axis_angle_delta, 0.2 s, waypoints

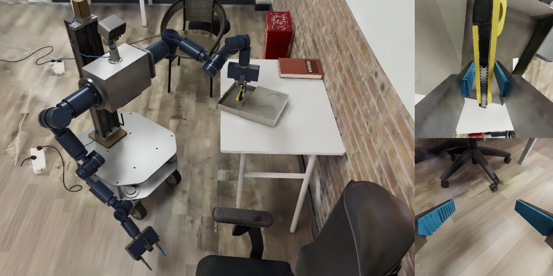R 637 -427 -451, 73 -3 -69, -4 -100 0, 91. L 573 402 88, 0 0 -100, -91 -40 0, 27. Base. Camera 1403 -1031 1351, -42 57 -70, 80 59 0

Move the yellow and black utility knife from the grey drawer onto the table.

right position: -0.1 0.0 -0.1; rotation: 0.28 0.84 -0.46 0.2
left rotation: 0.24 0.73 -0.64 0.1; gripper: 0.0
base: 0.0 0.0 0.0
